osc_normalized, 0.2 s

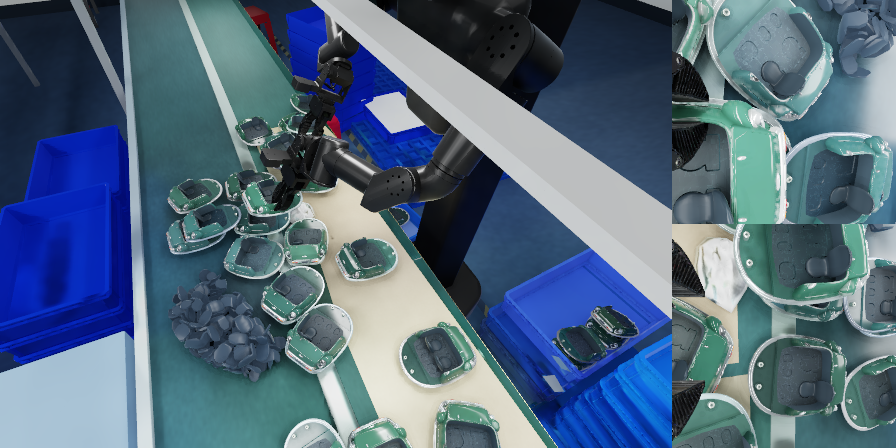R 244 -312 220, 51 0 -86, 0 -100 0, 63. L 404 -128 145, 49 -8 -87, 5 -99 12, 15. Camera 544 676 952, -26 -61 -75, -92 39 0

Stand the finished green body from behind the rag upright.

[0.000, 0.000, 0.000, 0.000, 0.000, 0.000, -0.21, 0.002, -0.001, 0.125, 0.002, 0.002, 0.000, 1.00]
